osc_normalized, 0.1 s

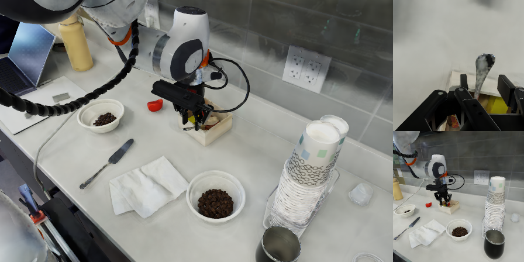R 534 129 98, 0 1 -100, -17 99 1, 44. Camera 76 -346 695, 51 51 -69, 70 -71 0

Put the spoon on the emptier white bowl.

[-0.002, 0.001, -0.010, 0.000, 0.000, 0.000, 0.00]
